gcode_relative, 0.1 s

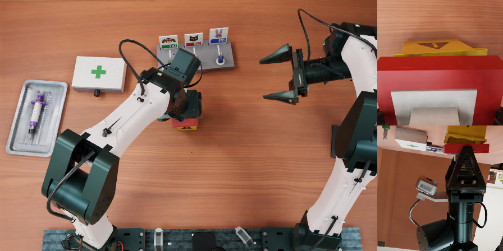R 380 -157 180, 0 94 -34, -99 -5 -11, 90. L 334 47 80, 15 -18 -97, 1 -98 18, 68. Camera 22 29 897, 32 1 -95, -1 -100 -1

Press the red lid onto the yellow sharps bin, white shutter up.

T1 G91 G1 X0.0 Y0.0 Z0.0 A0.0 B0.0 C0.0 S90.3
T2 G91 G1 X3.4 Y-2.3 Z-0.3 A0.6 B0.3 C-0.1 S55.9
